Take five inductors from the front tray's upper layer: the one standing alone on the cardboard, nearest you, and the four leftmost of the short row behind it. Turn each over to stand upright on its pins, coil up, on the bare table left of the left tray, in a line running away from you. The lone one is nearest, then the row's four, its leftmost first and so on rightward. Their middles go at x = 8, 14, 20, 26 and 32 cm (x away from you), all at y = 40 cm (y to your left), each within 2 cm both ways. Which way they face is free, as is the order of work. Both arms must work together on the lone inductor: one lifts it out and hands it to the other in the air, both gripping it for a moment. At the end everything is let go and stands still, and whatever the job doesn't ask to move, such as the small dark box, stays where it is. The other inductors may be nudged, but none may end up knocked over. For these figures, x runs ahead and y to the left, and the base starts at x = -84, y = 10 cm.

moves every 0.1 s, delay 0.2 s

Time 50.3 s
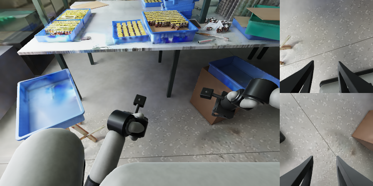C545 R580629345494595532551475582034e617549260 L491633335510581558595510470037e455608240

R499484501 L494479501503499500500
R499474500498496499500e499466504 L493471503499501500500
R497478498498496499500e498468505 L493476497498500500500
R498481504 L494478502
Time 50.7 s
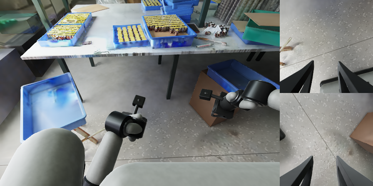C545 R583629344493596528547479586034e621546262 L494632333511584554594508468037e457604241

R501470505499495498500 L495471502498501500500
R497476501498495499500 L493476498498501501500
R498483503 L493479502
R499475500499496499500 L492472503498501500500
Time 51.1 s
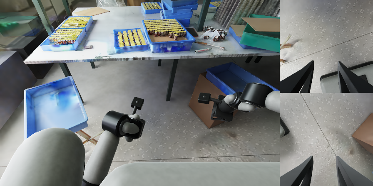C545 R582632339493597524541481589034e620548258 L492633330512583554594507467037e455606236

R497479498498496499500 L491475498499500500500
R498468497497493498500 L488459508499501500500
R498473501498495499500 L491471499500500500500
R497482502 L493480498502498501500
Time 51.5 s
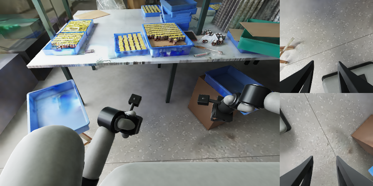C545 R583632344494597522538482591034e620546265 L491631337515585551593505464037e452603245

R499475500498496498500 L490472501499500500500
R496478499498495499500 L491475497499500500500
R496468497497493499500 L486460507499502500500
R498474501498495499500 L490470499500500501500
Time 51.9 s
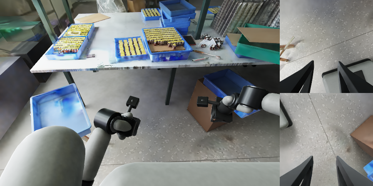C545 R584636342494598518532485593034e621548265 L489632337515584552593505465037e450603244

R498465500497493498500 L484461503498501500500
R499475500498496499500 L489471500500500501500
R497465500497494498500 L483462502499501501500
R499474501498495498500 L490471500501500500500
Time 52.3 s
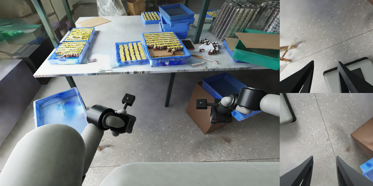C546 R581638341494599513525489596034e618549266 L482632337516585550593504463037e443601244

R498465501497493498500 L480462501500500501500
R499458499496491498500 L474452503498502500500
R498466499497493499500 L479464501499501501500
R501462503498494497500 L475464503501501502500
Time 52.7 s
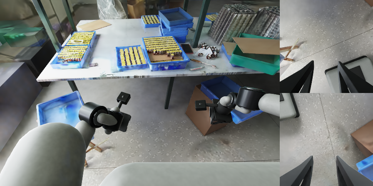C545 R584637342495600508517493598034e621547269 L480629339520586547592500460037e438596248

R499458499496492497500 L469463498498502500500
R498462498495492498500 L464467501
R500469504499494498500 L474482503500501501500
R500481502499496498500 L485496498
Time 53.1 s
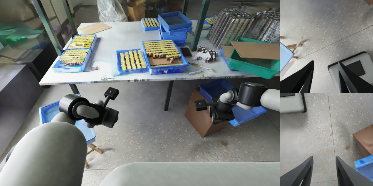C545 R583631343497600502506498600034e622544271 L466620340517586548592503461037e429588247

R498485501499496499500 L487498497
R498488501499497499500 L489496500499500499500
R499489501 L492498499
R498490501500497499500 L492499499
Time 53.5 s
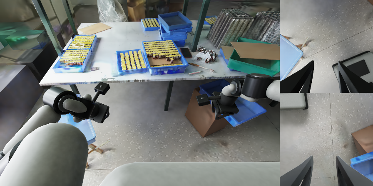C545 R584626343499600500503500600034e622540271 L462619339519586547592502460037e424582246

R498491500 L491499499
R498491500 L493499499499501499500
R498491500499497499500 L493498500
R498493499 L494499500
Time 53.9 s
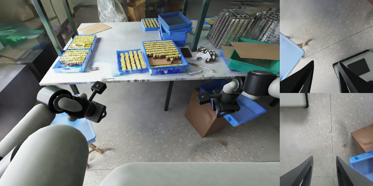C545 R584624344500600501501499600034e622538271 L459619339520587546591501459037e423580246

R498495500 L497500500
R498497500
R498497500
R498497500
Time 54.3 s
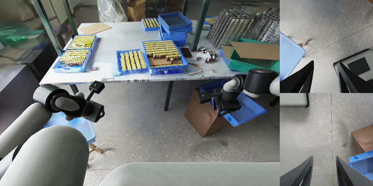C545 R584623344500600500500500600034e622538271 L458618339520587546591501459037e422579245

R498498500
R499499500
hold
hold
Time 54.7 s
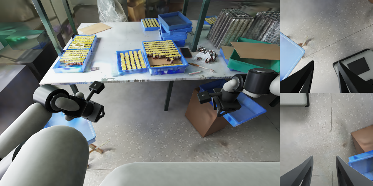C545 R584622344500600500499500600034e622538272 L458618339520587545591501459037e422579245

hold
B505500500
B510501501
B515501501
B518501501
B519502501
B519502501
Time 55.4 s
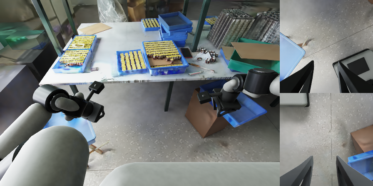C546 R582626340500600500502500600034e618541266 L455622339522587545590500456037e416582246

B519503501
B519503501
B519503501
B519502501
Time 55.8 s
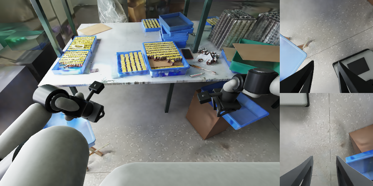C545 R575624345500600500501500600034e612539272 L449620343521587545590500457037e412581249

B519502501
B519502501
B519502501
B519503501
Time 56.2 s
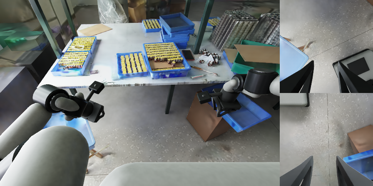C545 R583623345500600500501500600035e620538272 L457619342521587545590500457037e419580249

B519503501
B519503501
B519502501
B519502501
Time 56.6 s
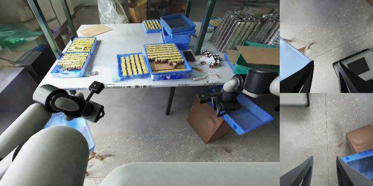C546 R582622340500600500501500600035e618538266 L456619338521587545590500457037e417579245

B519502501
B519503501
B519503501
B519503501
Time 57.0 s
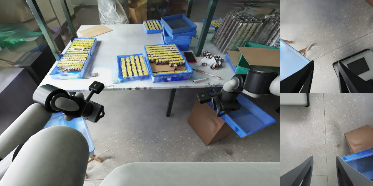C545 R582622341500600500501500600035e619537268 L456618338521587545590500457037e418579245

B519502501
B519502501
B519502501
B520502501
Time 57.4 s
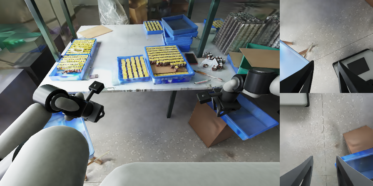C545 R584624342500600500500500600035e622539269 L458620338521587545591500458037e421580245

B520503501
B520503501
B519503501
B519503501
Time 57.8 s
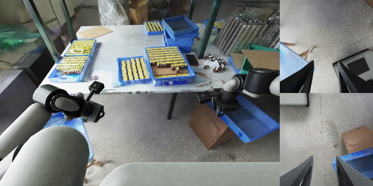C545 R582622345500600500500500600035e619537272 L456618342521587545591500458037e419579248

B519502501
B519502501
B519502501
B519502501
